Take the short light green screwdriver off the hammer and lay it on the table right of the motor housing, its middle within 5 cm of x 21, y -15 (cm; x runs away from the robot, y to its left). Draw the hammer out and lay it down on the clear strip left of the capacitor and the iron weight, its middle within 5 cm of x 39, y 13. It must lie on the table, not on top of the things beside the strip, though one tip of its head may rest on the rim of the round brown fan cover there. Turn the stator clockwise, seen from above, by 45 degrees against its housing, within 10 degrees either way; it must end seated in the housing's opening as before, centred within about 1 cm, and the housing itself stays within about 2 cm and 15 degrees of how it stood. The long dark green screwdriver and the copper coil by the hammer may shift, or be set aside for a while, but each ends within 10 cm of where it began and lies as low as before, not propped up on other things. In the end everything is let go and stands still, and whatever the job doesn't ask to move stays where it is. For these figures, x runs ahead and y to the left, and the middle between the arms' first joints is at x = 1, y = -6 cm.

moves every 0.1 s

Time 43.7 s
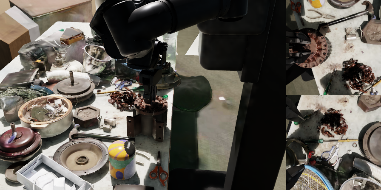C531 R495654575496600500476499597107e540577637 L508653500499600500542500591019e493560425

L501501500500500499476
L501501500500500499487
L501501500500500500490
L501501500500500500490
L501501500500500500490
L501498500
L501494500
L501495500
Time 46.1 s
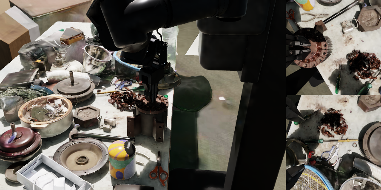C531 R495654575496600500476499597107e540577637 L509652500500600500563500578011e491557428

L498501499500517500490
L498501499499517500490
L498501500499517501490
L498500500500517501490
L499500500500517500490
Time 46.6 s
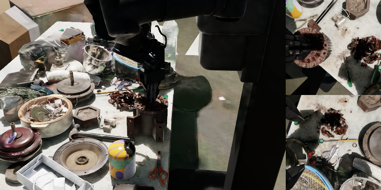C531 R495654575496600500476499597107e540577637 L509652500500600500586500551011e487552435

L499501500500517500490
L498501500500517500490
L498500500499510500490
L498500501
hold
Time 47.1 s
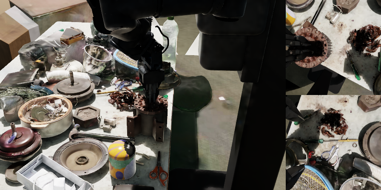C531 R495654575496600500476499597107e540577637 L509652500500600500594500534011e486551439

hold
hold
L499502501
L500503500
L501504500
L501505500
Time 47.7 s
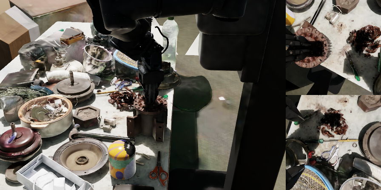C531 R495654575496600500476499597107e540577637 L509653500500600500594500534011e486551440

L501504499500500500516
L502503499500500500516
L502502499500500500513
L501502498
L501503498
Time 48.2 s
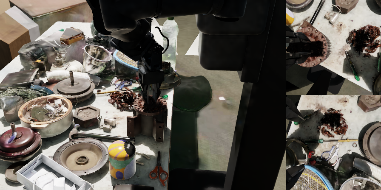C531 R495654575496600500476499597107e540577637 L509653500499600500594501534026e486551440

L501503498
L501503498
L501497498500499499540
L501491498500499499540
L501487498500500500528
L500487498499500500510
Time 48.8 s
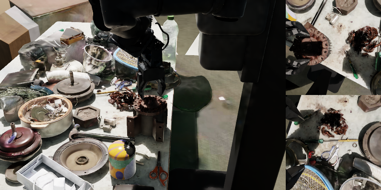C531 R495654575496600500476499597107e540577637 L509648500500600501594500534065e486548439

L500487498
L499487498500500501540
L499487498500500500540
L500487498500500500528
L499487499500500500510
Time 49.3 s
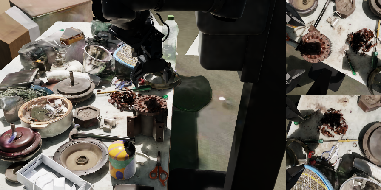C531 R495654575496600500476499597107e540577637 L509642500500600501594500534105e486544438

L500488498
L499494498
L500499498
L501501498
L501502498
L500502498
L501502498
L501502498
L500502498
L500502498
L500502498
L500502498
L500502498
L500502498
L501502499
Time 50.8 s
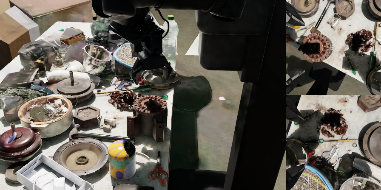C531 R495654575496600500476499597107e540577637 L509638500500600500594500534107e487541437

hold
hold
hold
hold
hold
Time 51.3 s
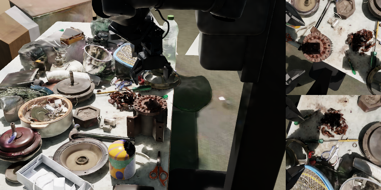C531 R495654575496600500476499597107e540577637 L509638500500600500594500534107e487541437

hold
hold
hold
hold
hold
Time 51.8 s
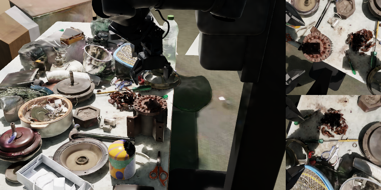C531 R495654575496600500476499597107e540577637 L509638500500600500594500534107e487541437

hold
hold
hold
hold
hold
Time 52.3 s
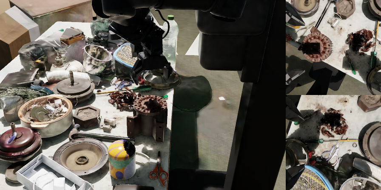C531 R495654575496600500476499597107e540577637 L509638500500600500594500534107e487541437

done
